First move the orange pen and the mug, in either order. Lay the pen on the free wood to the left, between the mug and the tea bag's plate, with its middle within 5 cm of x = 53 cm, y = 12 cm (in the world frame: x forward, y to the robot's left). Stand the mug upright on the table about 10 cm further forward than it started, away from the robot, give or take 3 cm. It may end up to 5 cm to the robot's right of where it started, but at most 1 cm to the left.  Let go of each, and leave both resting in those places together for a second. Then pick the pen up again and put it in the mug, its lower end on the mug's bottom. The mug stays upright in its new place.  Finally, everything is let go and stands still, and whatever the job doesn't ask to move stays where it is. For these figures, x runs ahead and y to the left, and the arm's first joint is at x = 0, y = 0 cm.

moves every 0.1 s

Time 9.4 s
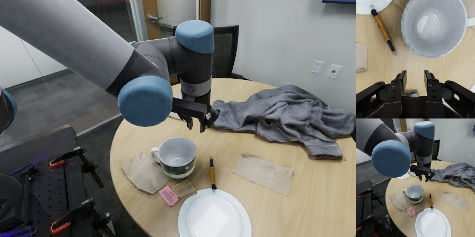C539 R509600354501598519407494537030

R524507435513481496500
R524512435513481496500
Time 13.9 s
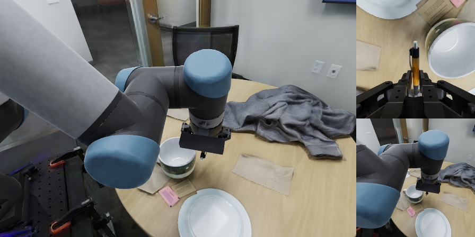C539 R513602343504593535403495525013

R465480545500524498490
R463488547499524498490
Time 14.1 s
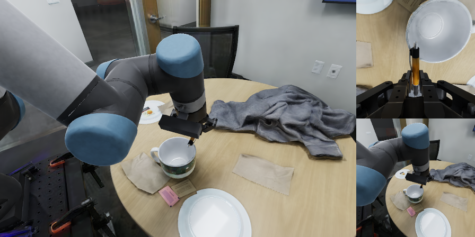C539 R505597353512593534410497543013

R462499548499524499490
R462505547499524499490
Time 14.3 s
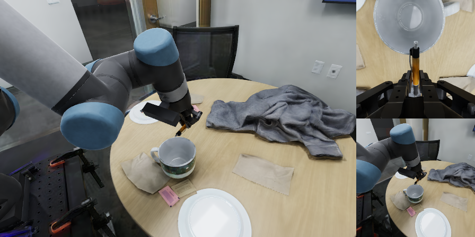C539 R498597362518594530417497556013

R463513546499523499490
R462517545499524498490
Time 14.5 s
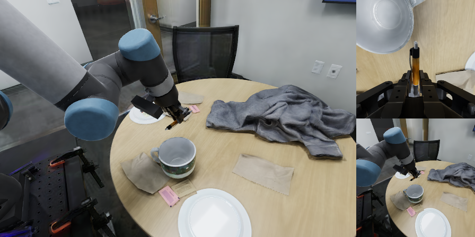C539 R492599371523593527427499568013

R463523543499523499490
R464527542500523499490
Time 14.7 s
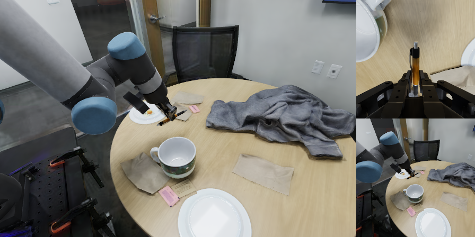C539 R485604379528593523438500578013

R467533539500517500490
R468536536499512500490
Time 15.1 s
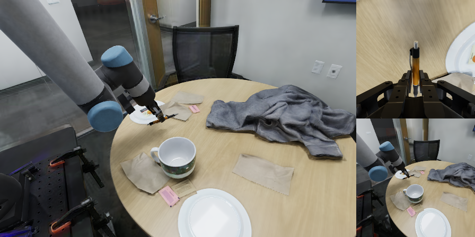C539 R475616391531593518449500586013

R495516505
R498506502
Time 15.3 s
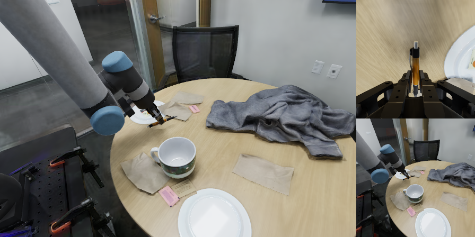C539 R474619392531593518449500586013

hold
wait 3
R500507499
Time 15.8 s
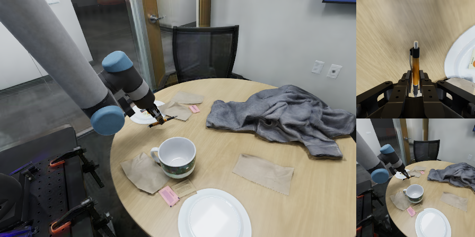C539 R474619392531593518449500586013

R500515499
R500520499
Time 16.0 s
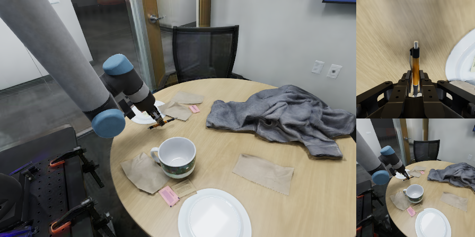C539 R474622392531593518449500586013

R500520499
R501516499
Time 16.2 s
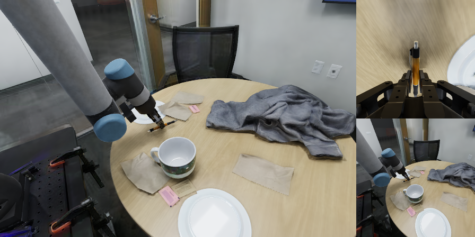C539 R474625392531593518449500586013

R501512499
R501506500
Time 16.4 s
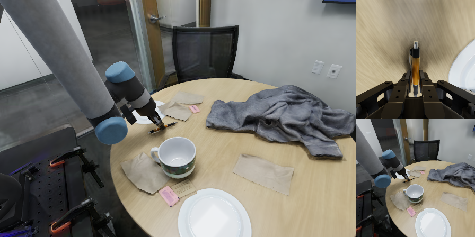C539 R474627392531593518449500586013

R501503500
hold
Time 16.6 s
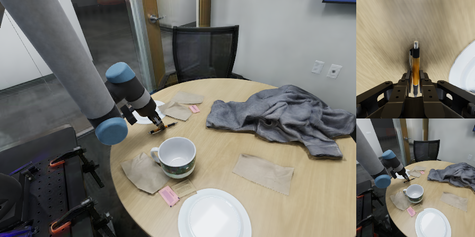C539 R474627392531593518449500586013

hold
R500501499500500500514
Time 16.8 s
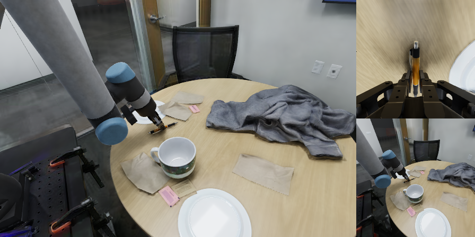C539 R474627392531593518449500586013

R500500499500500500514
R500499499500500500514
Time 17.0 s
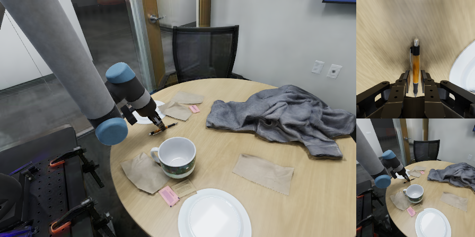C539 R474627392531593518449500586023

R499499499500500500507
R497489496
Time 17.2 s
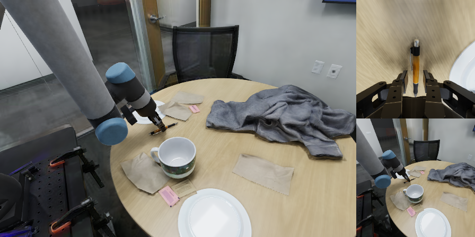C539 R474627391531593518449500586026

R496479492
R499464477498500503500
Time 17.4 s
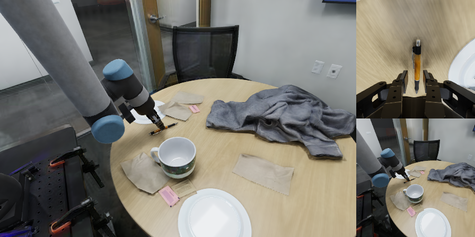C539 R473623389531593518449500586026

R503456464495501506500
R511452450490502513500
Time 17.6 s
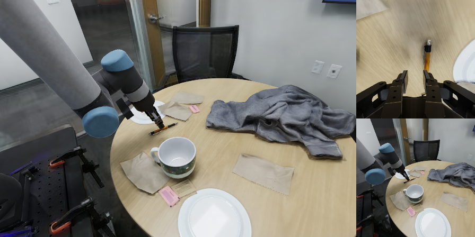C539 R474615382526596514450501586026

R515456445487503517500
R520463442486503518500
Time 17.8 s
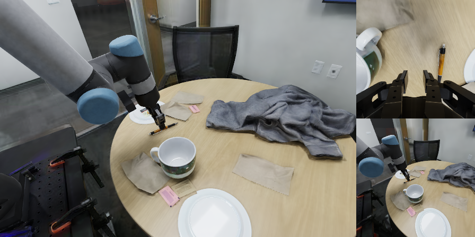C539 R477608372514599505451503587026

R522469444487503516500
R519480456492501509500
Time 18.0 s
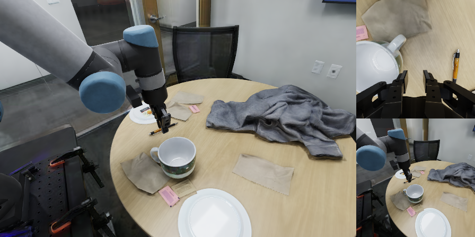C539 R480604364506600498452505588026

R515488468496501504500
R508495485
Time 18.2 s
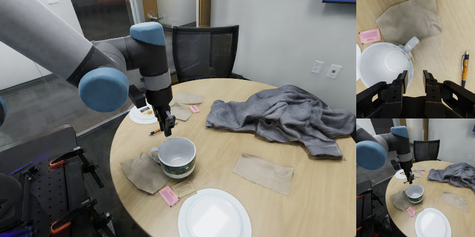C539 R483601357503600495452506588026

R504496494
R501497500
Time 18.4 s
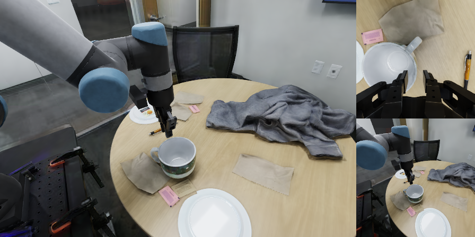C539 R484601356503600494453506588026

R500498500
R500498500
R500498500
hold
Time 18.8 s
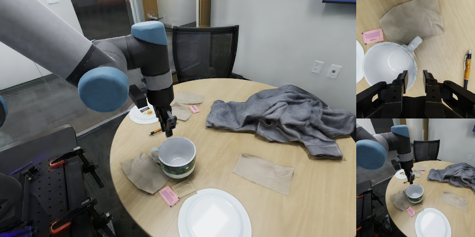C539 R484601356503600494453506588026

hold
hold
R500508499
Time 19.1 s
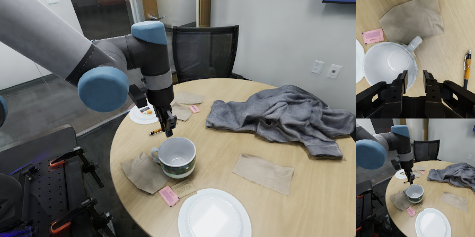C539 R484601356503600495453506588026

R500516499
R501526498
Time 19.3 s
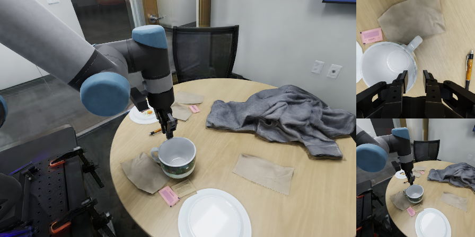C539 R484604356503600495453506588026

R500530498
R500529498
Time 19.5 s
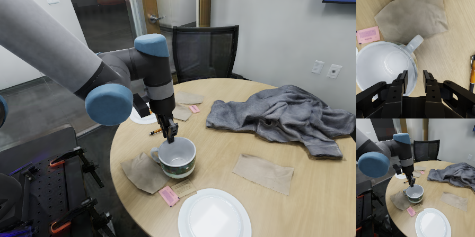C539 R485609356503600495453506588026

R499525498
R500518498
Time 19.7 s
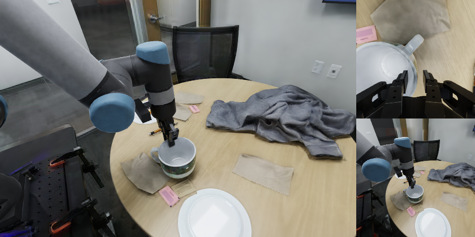C539 R485613356503600495453506588026

R499514498
R499508499
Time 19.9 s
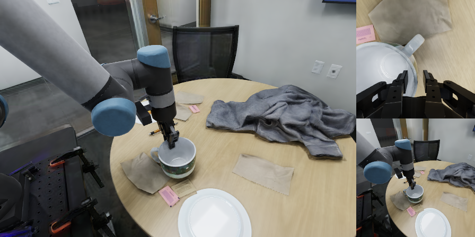C539 R485614355503600495453506588026

R499505499
R499503499
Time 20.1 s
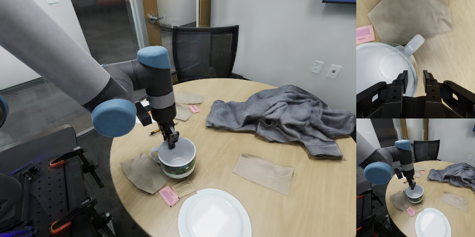C539 R485615355503600495453506588026

R499503499
R499502499
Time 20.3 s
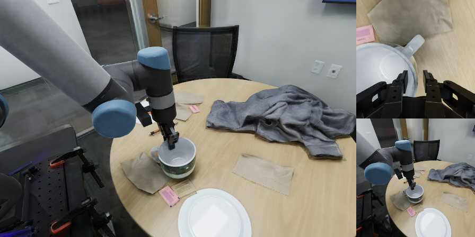C539 R485615355503600495453506588026

hold
hold
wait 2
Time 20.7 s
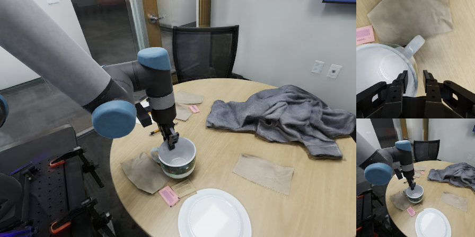C539 R484615355503600494453506588026

R500500500500500500474
R500500500500500500474
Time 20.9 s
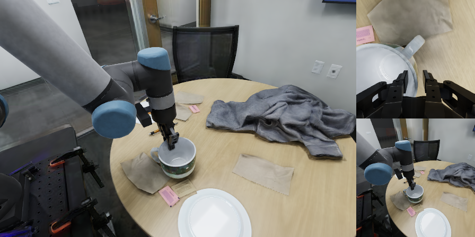C539 R484615355503600494453506588026

R500500500500500500475
R500500500500500500489
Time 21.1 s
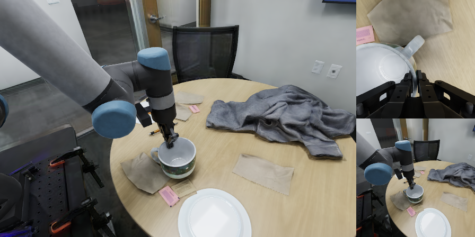C539 R484615355503600494453506588007

R500500500500500500493
R500500500500500500493
R500500500500500500493
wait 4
R502494501
